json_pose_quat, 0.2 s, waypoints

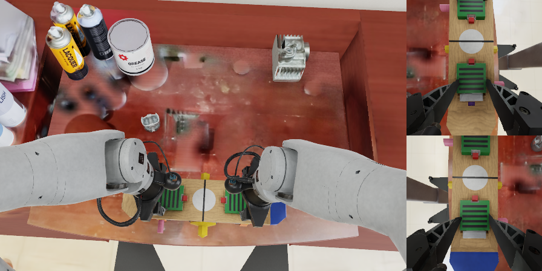R 297 -90 103, -1 25 -97, 100 1 -1, 59. L 296 88 103, -1 -26 -97, -100 -1 1, 60. Camera 103 -12 972, 38 2 -93, 6 -100 0
{"right": {"position": [0.297, -0.090, 0.103], "rotation": [0.090, -0.698, -0.705, -0.085], "gripper": 0.059}, "left": {"position": [0.296, 0.088, 0.103], "rotation": [0.096, 0.704, -0.698, 0.089], "gripper": 0.060}}

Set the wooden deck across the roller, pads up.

{"right": {"position": [0.300, -0.090, 0.101], "rotation": [0.087, -0.698, -0.705, -0.089], "gripper": 0.018}, "left": {"position": [0.299, 0.089, 0.101], "rotation": [0.093, 0.704, -0.698, 0.091], "gripper": 0.019}}
